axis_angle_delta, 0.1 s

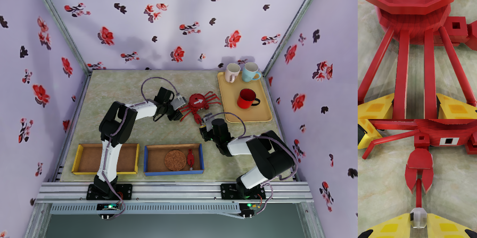R 319 -145 32, 72 36 -59, 45 -89 0, 15. L 423 -17 19, 30 -62 -73, -90 -44 1, 33. Camera -174 2 949, 51 -1 -86, -1 -100 1

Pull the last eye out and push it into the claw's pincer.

right position: 0.9 0.5 -0.4; rotation: -0.55 0.74 -0.39 0.9; gripper: 1.0
left position: 0.0 0.0 0.0; gripper: 2.6
